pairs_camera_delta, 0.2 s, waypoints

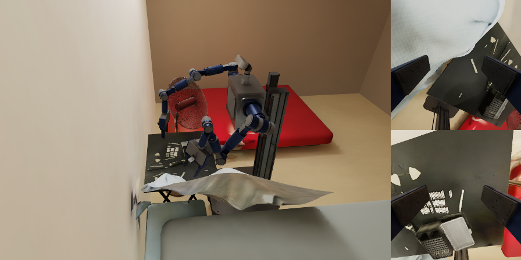R -235 26 2043, -6 84 53, 14 -52 84, 86. L -26 235 1583, -31 80 52, -67 -57 48, 86. Camera 1277, 0 -83 -56

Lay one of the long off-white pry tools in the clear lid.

R: position x=+27 y=+19 z=+12 rotation rx=-0.1 ry=+2.5 rz=-1.0 | L: position x=+2 y=+2 z=+1
